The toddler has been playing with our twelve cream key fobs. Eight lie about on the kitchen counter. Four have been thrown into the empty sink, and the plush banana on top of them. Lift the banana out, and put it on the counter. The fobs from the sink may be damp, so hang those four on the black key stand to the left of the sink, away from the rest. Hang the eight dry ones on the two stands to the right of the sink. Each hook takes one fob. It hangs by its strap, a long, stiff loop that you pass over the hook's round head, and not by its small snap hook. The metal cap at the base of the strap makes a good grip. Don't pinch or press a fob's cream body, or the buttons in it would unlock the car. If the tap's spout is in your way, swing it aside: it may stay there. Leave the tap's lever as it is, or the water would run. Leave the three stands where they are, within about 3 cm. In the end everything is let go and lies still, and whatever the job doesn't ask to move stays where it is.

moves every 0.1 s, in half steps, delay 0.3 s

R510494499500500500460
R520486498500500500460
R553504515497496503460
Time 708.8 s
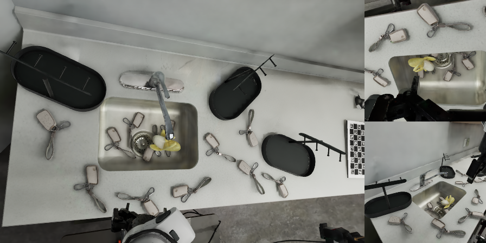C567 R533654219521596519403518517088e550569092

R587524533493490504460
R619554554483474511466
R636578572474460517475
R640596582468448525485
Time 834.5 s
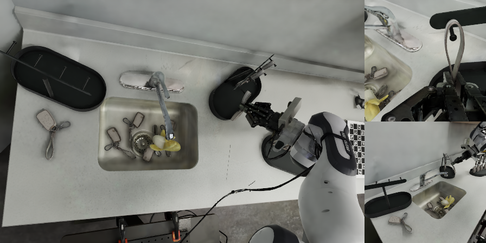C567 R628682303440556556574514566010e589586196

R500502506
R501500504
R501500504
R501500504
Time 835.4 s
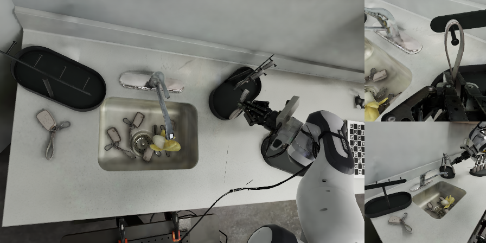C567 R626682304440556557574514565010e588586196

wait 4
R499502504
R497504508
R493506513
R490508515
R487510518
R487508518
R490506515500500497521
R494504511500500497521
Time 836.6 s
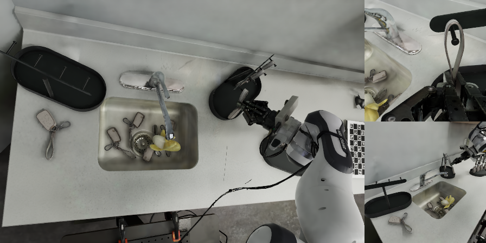C567 R626683305440555557575514565010e588586197

R496502510500500497521
R498502507500500497512
R509496494
R519488482
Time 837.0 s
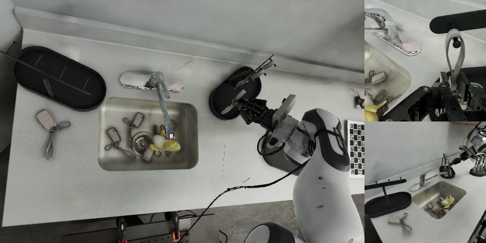C567 R624684306440556557575514565024e588587197

R528458454503494494500
R534430428506490489500
R487398412509482478500
R433378398510474470500
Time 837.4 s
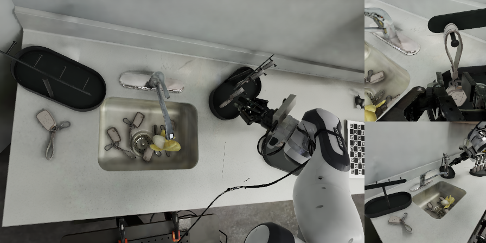C567 R626684306441556558576513564031e588586197

R369384401512466463500
R326400409514462456500
R302428416515458449500
R295450417515454447500
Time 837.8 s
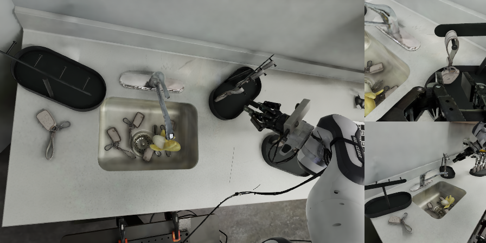C567 R628672299444560557572502569031e584578190

R296466416517448445500
R303476417517446442500
R311484419518442441500
R315490420517438439500
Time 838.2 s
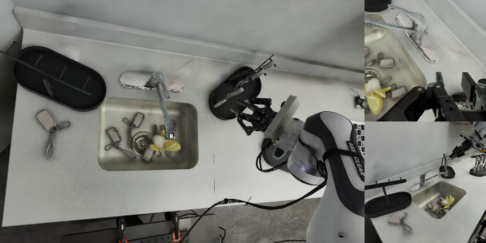C567 R602660294449568552555480581031e570563175

R319498425515432438500
R323504429514430439500
R327514433512428441500
R333520436511426439500
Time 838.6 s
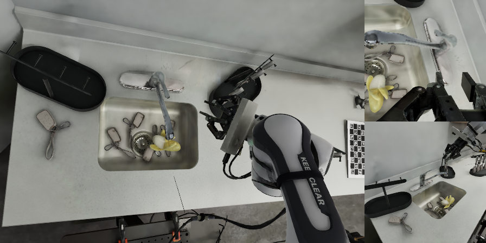C567 R573657289456578545522461589031e560556160

R338530439508424442500
R343536443507422444500
R345544449504424449500
R348550455502426451500
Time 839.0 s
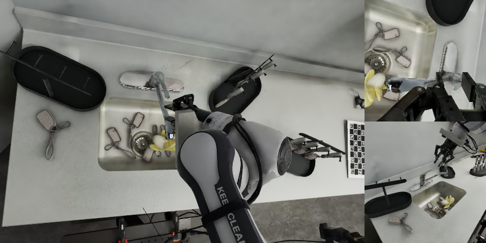C567 R544658283465587536477455587031e555554153

R351560461499426453500
R351570469497428456500
R352576479494430459500
R352582487492432463500
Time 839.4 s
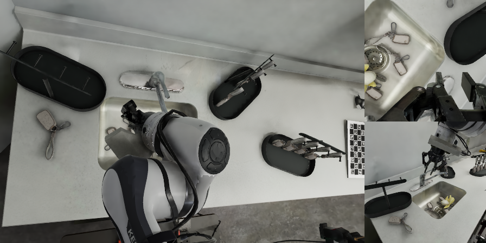C567 R517663276476593526435464567031e550554153

R356596489489436466500
R362606489486438469500
R378622492485444470500
R393632495486448471500
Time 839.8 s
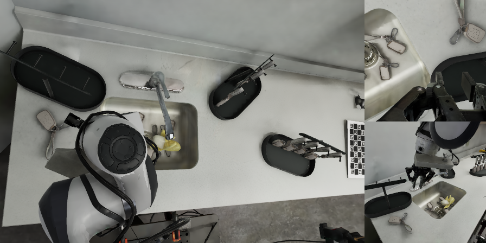C567 R492672271486597519410479539031e545557162

R426632502488458476500
R453628506489468480500
R483602511492478483500
R501576516496484487500
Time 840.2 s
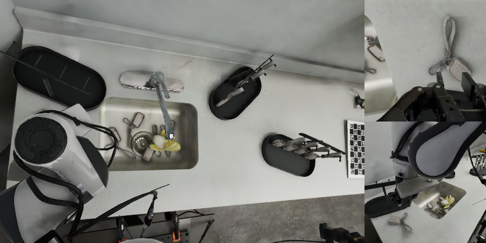C567 R472689267493599512401491513031e538564177

R510542516500488489500
R510518513502490490500
R508504509503492492500
R508500506502492493500
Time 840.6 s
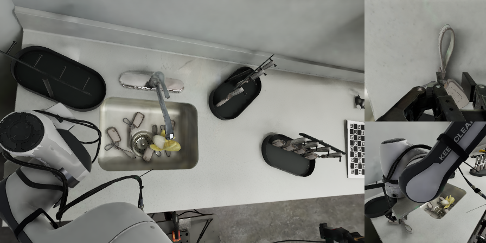C567 R467704267496600506400496504031e533572188

R511500503502492493500
R514502503500492492500
R513502502500494492500
R508502500500494494500
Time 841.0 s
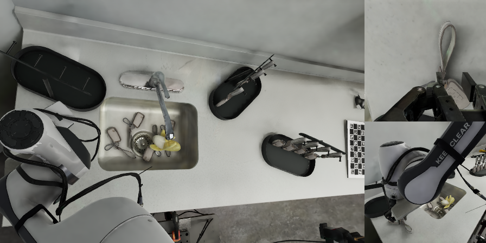C567 R466705268497600506400496503031e532573190

R504502499
hold
hold
hold
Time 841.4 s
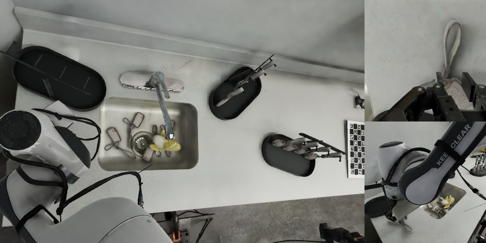C567 R467705268499600507400499501031e532573190

hold
hold
R501510499
R501520499
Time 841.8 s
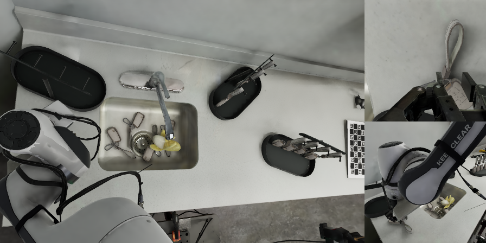C567 R468706268500600507400500500031e531574190

R501534499
R500542500
R496540501
R491536506
R490524507504504504500
R489516508504504504500
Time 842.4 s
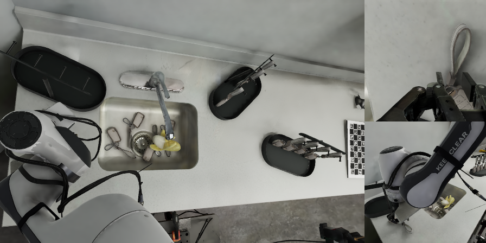C567 R469710267501600505400502499031e531575191

R489508508504504504500
R489502508504504504500
R490500507504504504500
R491500506504504504500
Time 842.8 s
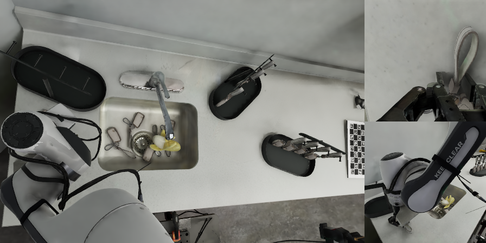C567 R469714267502600505400502498031e530577193

R493500504504504504500
R493502504504504504500
R496502501
hold
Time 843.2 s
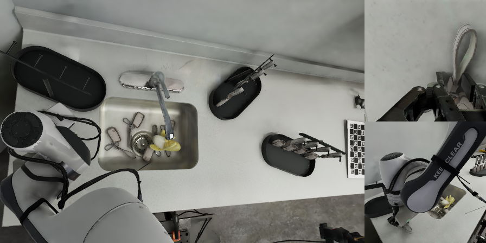C567 R469714268501600505400501498031e530577193

R501502496
R501500496
R503500494
R504498496
